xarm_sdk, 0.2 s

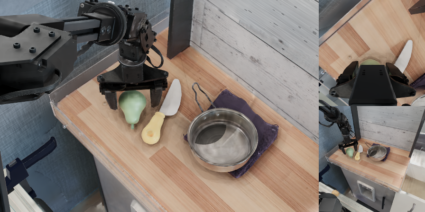R 273 155 28, -2 -1 -100, 82 -57 -1, 51. Camera 38 -185 609, 36 43 -83, 76 -64 0
arm.set_servo_cartesian([273.4, 154.6, 27.9, -179.4, 1.3, 55.2])
arm.set_gripper_position(840)

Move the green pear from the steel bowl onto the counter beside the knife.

arm.set_servo_cartesian([271.1, 156.3, 21.9, -178.4, 1.5, 55.7])
arm.set_gripper_position(849)
